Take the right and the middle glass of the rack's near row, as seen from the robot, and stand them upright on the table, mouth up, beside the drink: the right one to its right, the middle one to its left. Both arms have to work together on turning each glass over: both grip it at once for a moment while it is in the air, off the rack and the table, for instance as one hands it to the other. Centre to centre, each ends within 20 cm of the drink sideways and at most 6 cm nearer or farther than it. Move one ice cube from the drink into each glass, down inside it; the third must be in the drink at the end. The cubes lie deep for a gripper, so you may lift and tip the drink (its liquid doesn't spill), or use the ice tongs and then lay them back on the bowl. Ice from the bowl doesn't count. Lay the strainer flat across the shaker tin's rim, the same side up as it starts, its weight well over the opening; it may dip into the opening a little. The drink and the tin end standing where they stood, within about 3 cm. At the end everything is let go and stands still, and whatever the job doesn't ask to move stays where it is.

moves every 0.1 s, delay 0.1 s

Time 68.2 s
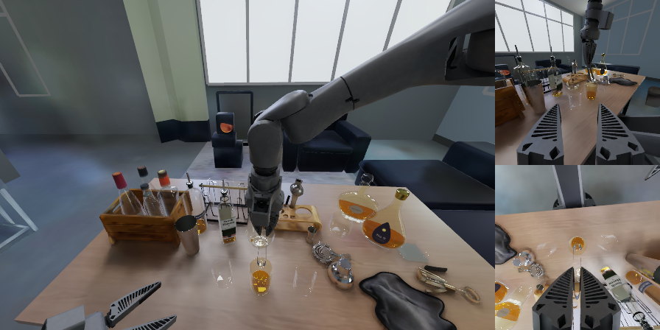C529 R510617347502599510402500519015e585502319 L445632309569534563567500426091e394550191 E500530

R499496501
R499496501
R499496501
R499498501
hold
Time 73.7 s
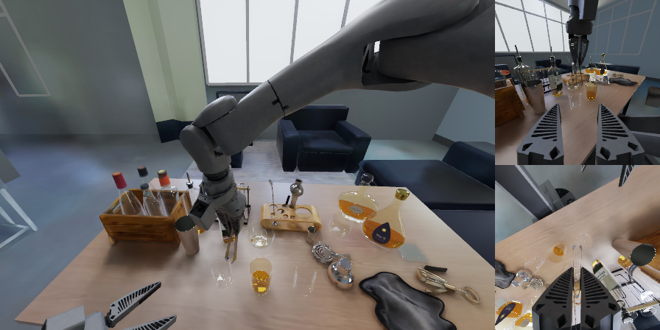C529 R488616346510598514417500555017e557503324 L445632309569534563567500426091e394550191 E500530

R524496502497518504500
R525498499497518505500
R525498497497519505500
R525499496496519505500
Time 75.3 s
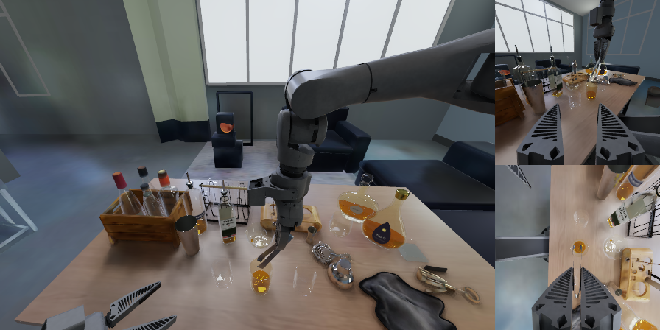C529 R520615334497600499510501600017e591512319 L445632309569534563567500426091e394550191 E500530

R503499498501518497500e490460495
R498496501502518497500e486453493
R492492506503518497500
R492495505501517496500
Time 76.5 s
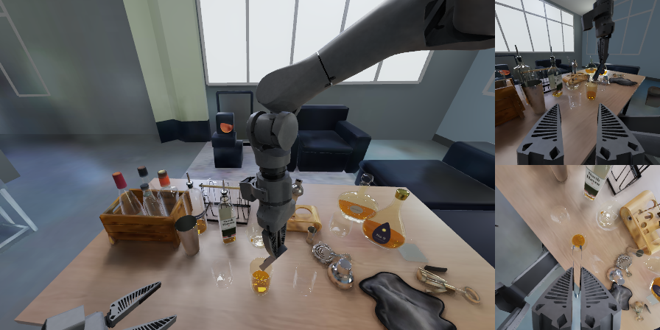C529 R516615328509599491567501574017e573490318 L445632309569534563567500426091e394550191 E500530

R500499502e493492497
R499499502
hold
hold
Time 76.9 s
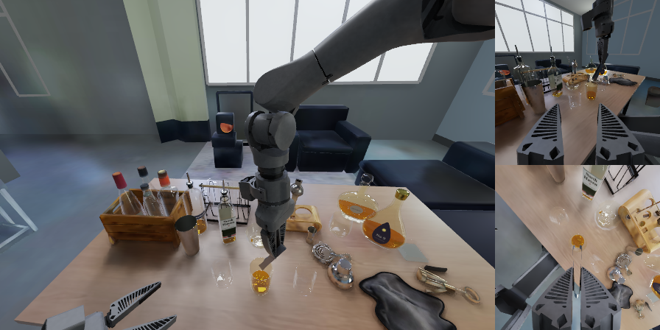C529 R516615329509599491569500573017e571488317 L445632309569534563567500426091e394550191 E500530

hold
R496514506502502502500
R491527510504504504500
R494522503502503503500
R497523499
R498531501501501501500
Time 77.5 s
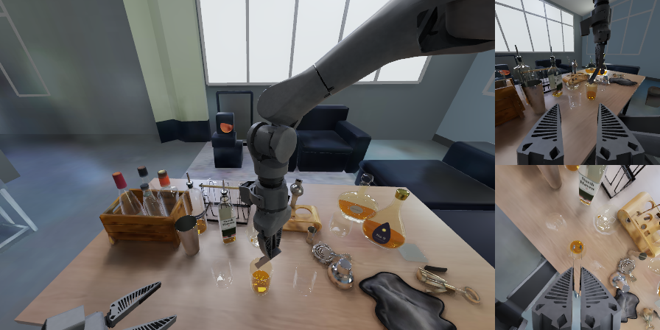C529 R514622332505600495571500570017e572491319 L445632309569534563567500426091e394550191 E500530

R498536500
R498535498
R499530498
R499526497
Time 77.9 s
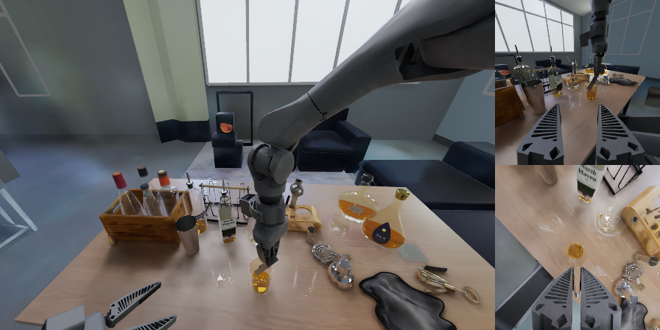C529 R513635334504600497572499570017e571499322 L445632309569534563567500426091e394550191 E500530

R499520497
R499516497
R499513498e500515504
R499511498e501514503
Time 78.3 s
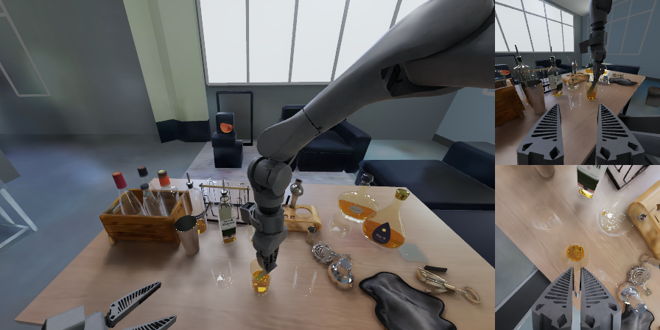C529 R513642334504600497572499570017e570504324 L445632309569534563567500426091e394550191 E500530

R498506497
R498502497
R498501498499500500493
R498500498499500500493
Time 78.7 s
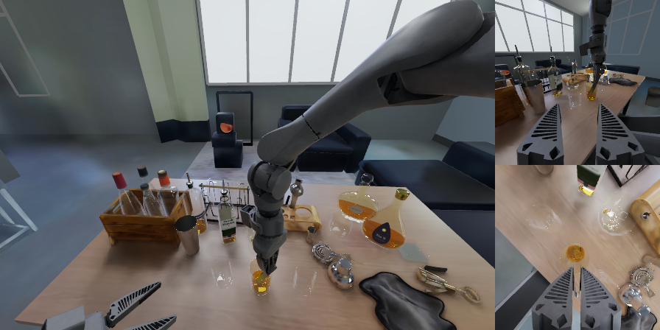C529 R513644334504600496572500569016e571507324 L445632309569534563567500426091e394550191 E500530

R498500497499499500495
R499500497
R499500498
R500490499500500500506
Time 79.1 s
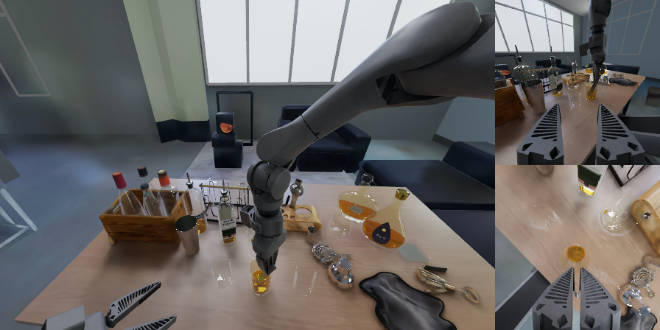C529 R513644334504600496572500570014e570507324 L445632309569534563567500426091e394550191 E500530

R500479498
R502470500
R504466500
R505461498
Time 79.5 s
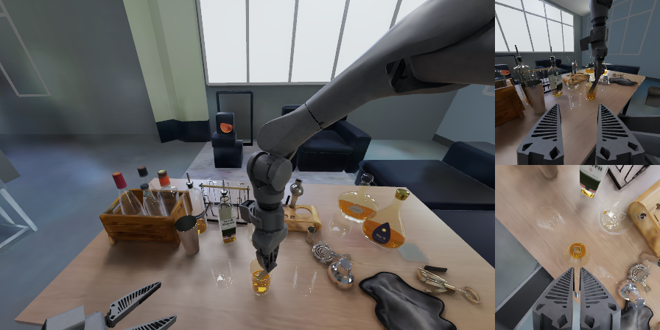C529 R513636332504600495572501570014e572502323 L445632309569534563567500426091e394550191 E500530

R506458497
R506456496e514474486
R506455496e513473484
R505473499
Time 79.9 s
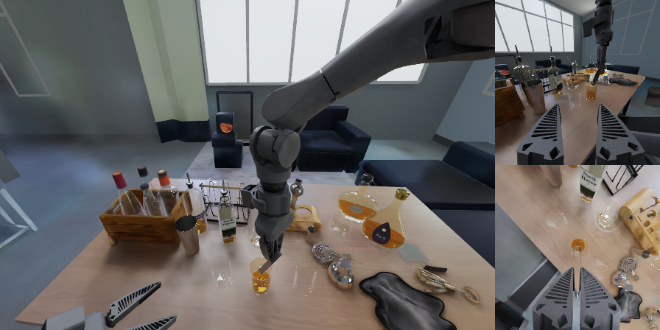C529 R515620329504600495572501570014e575492318 L445632309569534563567500426091e394550191 E500530

R502489503
R501497501
hold
hold
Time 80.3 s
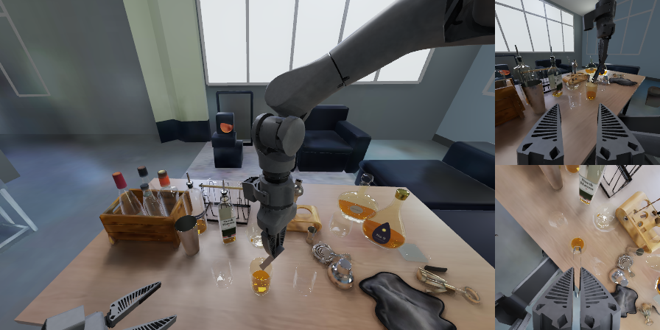C529 R515616329504600495572500570014e578489316 L445632309569534563567500426091e394550191 E500530

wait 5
R515499501499498499500
R530498501499495499500
R537497501498495498500
R522498500
R522500502498497499500
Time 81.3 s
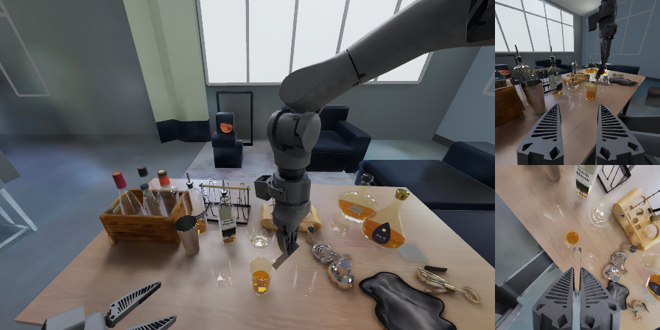C529 R526614329507600494567500574014e584489315 L445632309569534563567500426091e394550191 E500530

R532501504498495498500
R536501501497495497500
R535505502496496496500e509508500
R535509503495495495500
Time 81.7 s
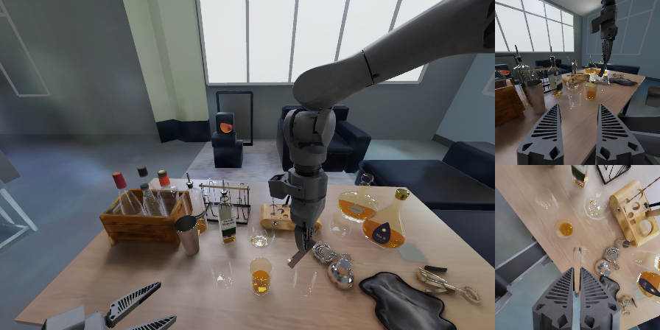C529 R538614331511599492562499579014e589492314 L445632309569534563567500426091e394550191 E500530

R526508501496496496500
R513515499496498496500
R508522502496499496500e481508512
R503530502496499496500e477509513
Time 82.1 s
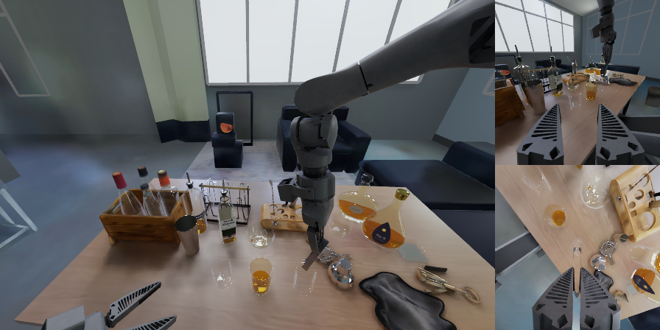C529 R547619333518598488558500581014e589497316 L445632309569534563567500426091e394550191 E500530

R497533503498499497500
R496535502
R498534501499500499500
R499529500e485511508
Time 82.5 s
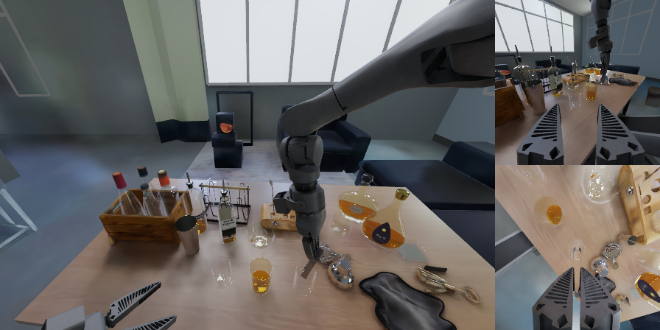C529 R547631334521597485557500582014e582502320 L445632309569534563567500426091e394550191 E500530

R500524500e486506506
R498512502500500499514
R499505501
R500503499499500500496
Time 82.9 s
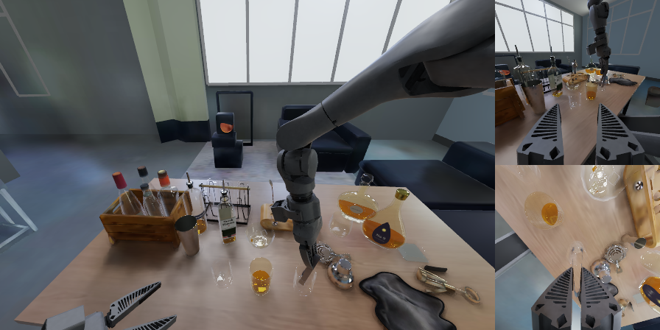C529 R546638334522596485558499582022e578504322 L445632309569534563567500426091e394550191 E500530

R502502498499500500491
R502502499
hold
hold
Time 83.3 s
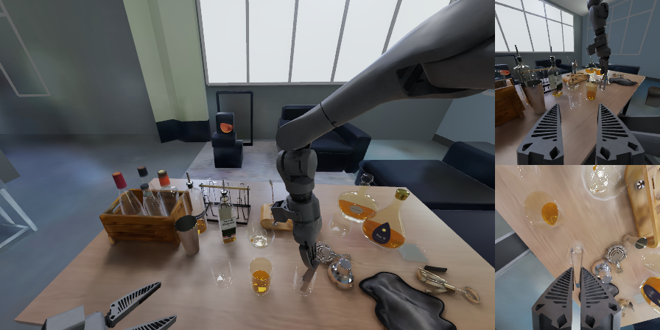C529 R546638334522596484558500582017e578504322 L445632309569534563567500426091e394550191 E500530

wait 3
R501485499
R502469499501500501500
R501460500
R499459501502500502500
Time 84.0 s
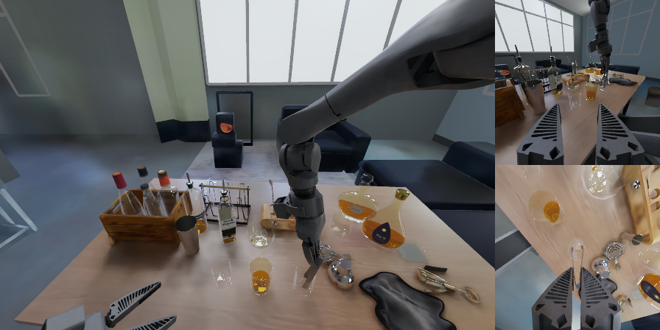C529 R548632333522596484558500582017e580500320 L445632309569534563567500426091e394550191 E500530

R499459500502500502500e506465483
R499458500e504463481
R501473503
R501490503
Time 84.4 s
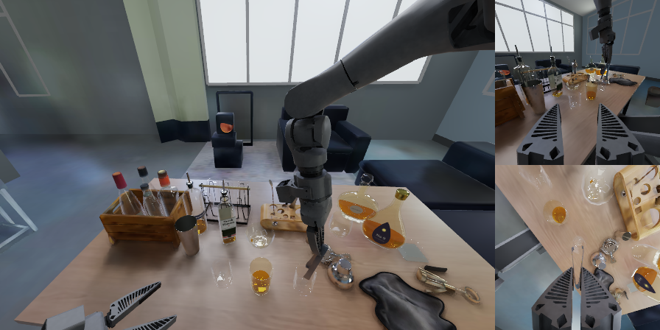C529 R548617333520597485558501581017e582489315 L445632309569534563567500426091e394550191 E500530

R500497501
R500498501
R500498501
R500498501
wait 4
R499500500501500501492
R499500500501500501492
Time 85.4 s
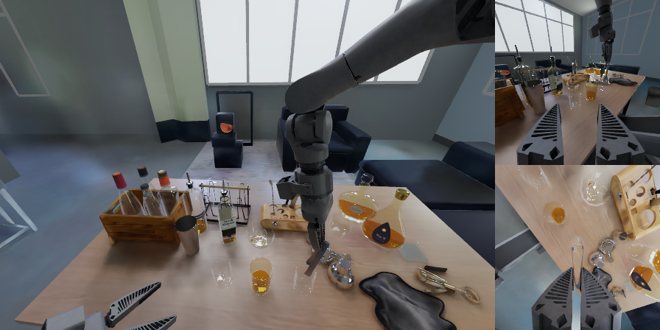C529 R548616333520597486558500582016e582488315 L445632309569534563567500426091e394550191 E500530

R499500501501500501494
hold
hold
hold
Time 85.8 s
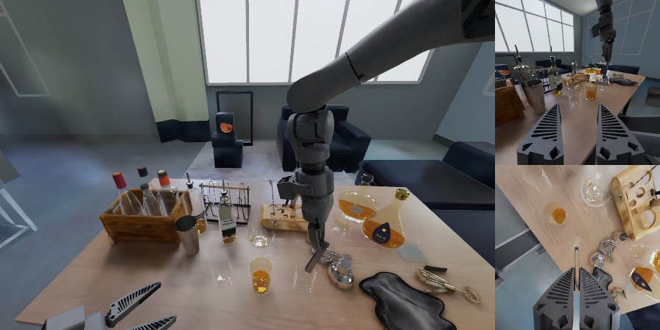C529 R548615333519597486558500582010e583487314 L445632309569534563567500426091e394550191 E500530

R497499509503499506500
R494497517507497513500
R488495517508498517500
R487495516508498518500e549508471
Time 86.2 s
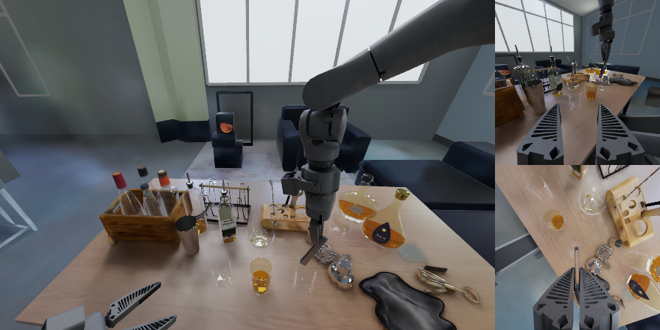C529 R547615338509599493555500584010e593489310 L445632309569534563567500426091e394550191 E500530

R487495517508498518500e546513469
R488494517508498518500
R489494517508498518500
R488494516508498518500
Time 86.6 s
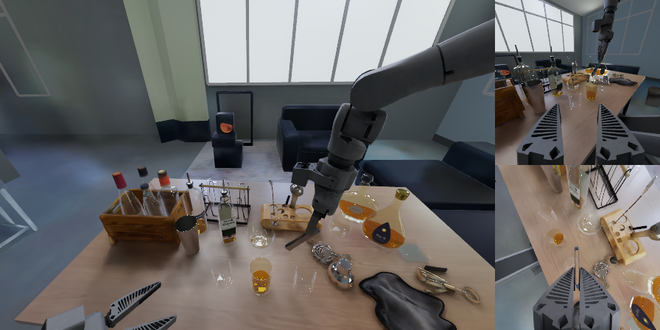C529 R543614346486599505550503586010e611496299 L445632309569534563567500426091e394550191 E500530

R487498519507496518500
R487503521507495517500
R488512522505493515500
R488519523504492514500
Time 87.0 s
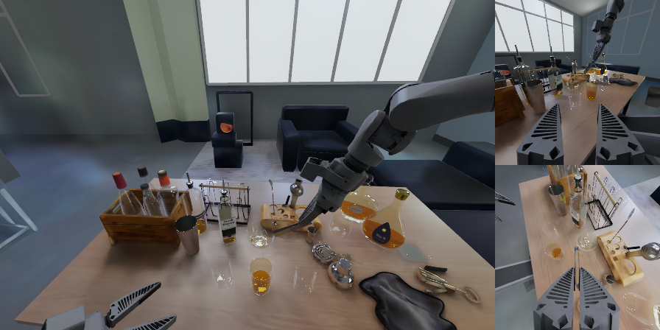C529 R539614356463592514543504590010e623508288 L445632309569534563567500426091e394550191 E500530

R492517514502494509500e504523498
R493520513502494508500
R492523520503491510500
R493522517502492509500
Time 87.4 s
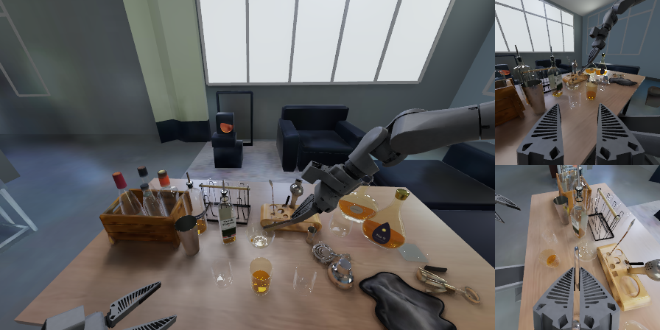C529 R536620364449585514532504595010e624517288 L445632309569534563567500426091e394550191 E500530

R492522517502492508500
R492522518503492508500
R493522515502492507500
R496515507501495504500
